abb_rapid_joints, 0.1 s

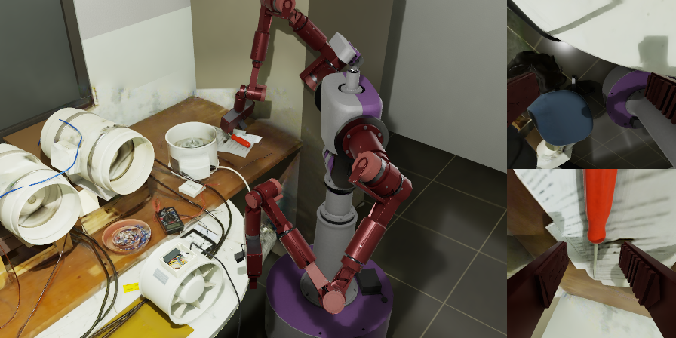R joints 46 99 -71 -119 -62 -42 126, 366 -454 72, 8 -50 -86, 75 60 -27, 45. L joints 50 63 -58 -115 -53 127 -50, 381 392 31, 2 -1 -100, -2 -100 1, 92. Camera 503 1560 1235, -9 -82 -56, -99 11 0
T_ROB_R: MoveAbsJ [45.7,99.5,-70.7,-119.5,-62.4,-42.2,125.7], vmax, fine, tool0;
T_ROB_R: g_MoveTo 44.5;
T_ROB_L: MoveAbsJ [50.1,62.6,-58.2,-114.9,-53.4,126.7,-50.0], vmax, fine, tool0;
T_ROB_L: g_MoveTo 92.0;

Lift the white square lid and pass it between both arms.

T_ROB_R: MoveAbsJ [47.3,98.6,-69.8,-119.8,-61.6,-43.4,124.3], vmax, fine, tool0;
T_ROB_R: g_MoveTo 44.3;
